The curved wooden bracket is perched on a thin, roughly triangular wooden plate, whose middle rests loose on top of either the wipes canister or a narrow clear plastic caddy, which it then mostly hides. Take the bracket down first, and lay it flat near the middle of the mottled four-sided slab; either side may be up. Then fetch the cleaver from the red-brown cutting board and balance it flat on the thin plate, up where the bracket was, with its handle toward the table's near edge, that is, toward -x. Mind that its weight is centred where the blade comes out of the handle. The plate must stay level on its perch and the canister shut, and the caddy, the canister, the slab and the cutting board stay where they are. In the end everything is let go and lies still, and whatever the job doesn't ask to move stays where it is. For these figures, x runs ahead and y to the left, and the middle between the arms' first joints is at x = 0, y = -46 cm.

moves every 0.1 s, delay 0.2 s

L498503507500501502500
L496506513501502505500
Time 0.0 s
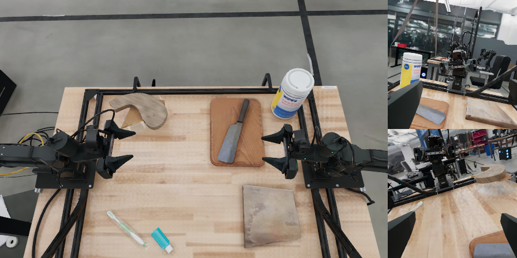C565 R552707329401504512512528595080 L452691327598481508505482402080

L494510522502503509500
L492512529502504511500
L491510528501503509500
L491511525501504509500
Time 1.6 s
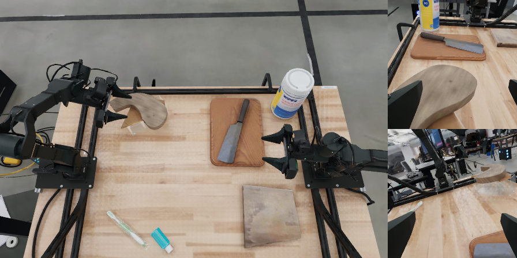C565 R552707329401504512512528595080 L438710374593537491493494400080

L495507517502502506500
L495508518501502506500
L494508519503502506500
L495507514502502505500
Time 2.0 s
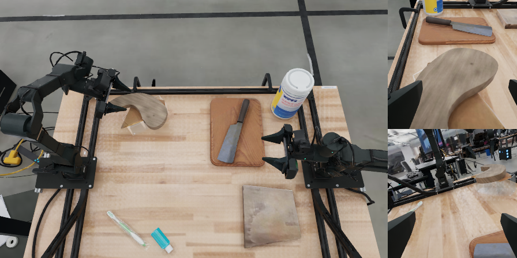C565 R552707329401504512512528595080 L435714382588546489490496401080

L497505512502501504500
L497503510501501503500
L498503507500501503500
L498502506
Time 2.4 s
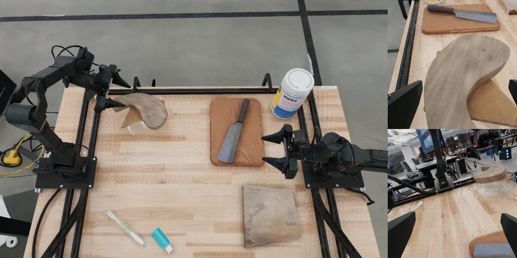C565 R552707329401504512512528595080 L434716387585551489488498401080

L499502506501501502500
L499503505
L498502505
L498502505501500502500
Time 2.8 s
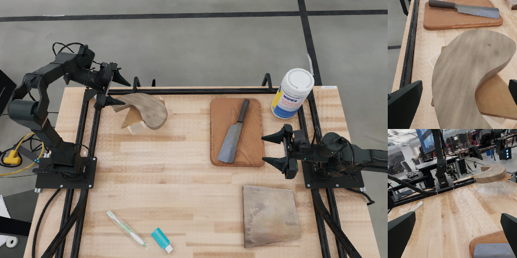C565 R552707329401504512512528595080 L434717389584553488487498401080

L499501504
L500501502
hold
hold
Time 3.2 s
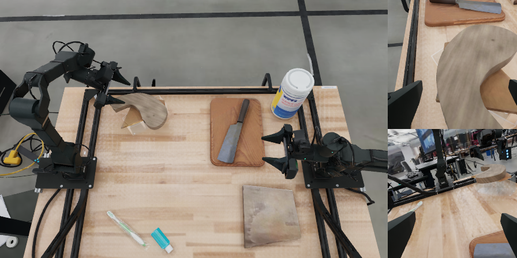C565 R552707329401504512512528595080 L433718391583555489487499401080

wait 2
L501505500
L501509500500498500500
L504515500
L507519500500497500500
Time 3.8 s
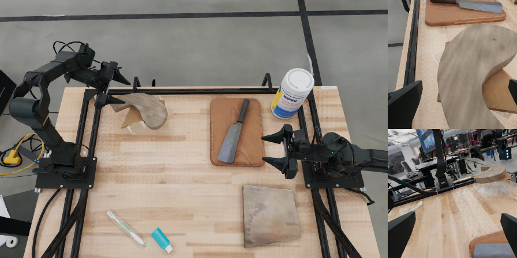C565 R552707329401504512512528595080 L433719391583555489488499401080

L509518499
L509515498
L508510500
L507508499
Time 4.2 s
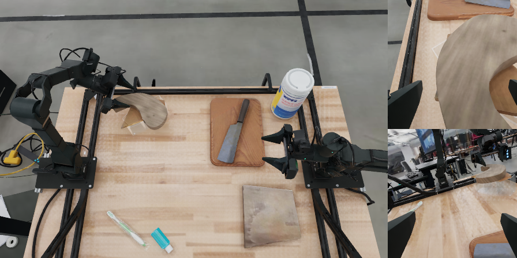C565 R552707329401504512512528595080 L436726391583555492491499400080

L506507499
L505506499
L504505499
L502504499
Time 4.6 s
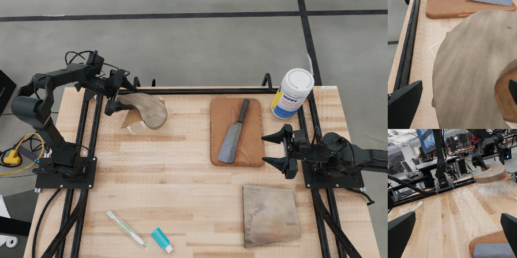C565 R552707329401504512512528595080 L439729390583555492490500400080

L502504499
L503504499
L503504500
L502503500
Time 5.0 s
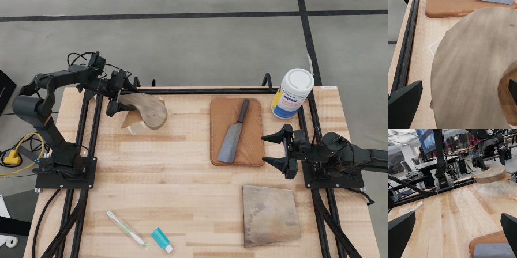C565 R552707329401504512512528595080 L440730390583555492490500400080

L500502499
L500501499
L500501499499500500460
L500501499499500500460
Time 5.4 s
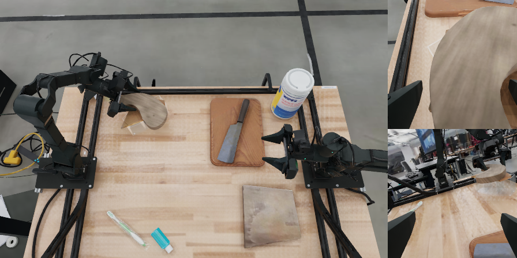C565 R552707329401504512512528595080 L440731390583555492490499400080

L500501499500500500460
L500500500500500500460
L500501500500500500460
hold
